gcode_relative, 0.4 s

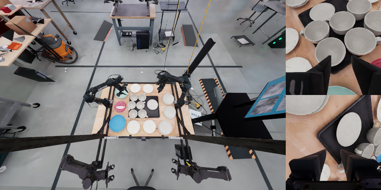R 161 -204 129, -49 27 -83, -71 43 56, 30. L 111 202 181, -30 -64 -71, -84 53 -12, 32. Camera -301 4 1055, 41 0 -91, 0 -100 0

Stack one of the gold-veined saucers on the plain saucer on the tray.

T1 G91 G1 X0.0 Y0.0 Z0.0 A0.0 B0.0 C0.0 S30.4
T2 G91 G1 X15.9 Y18.4 Z48.9 A-9.0 B12.0 C10.3 S32.1
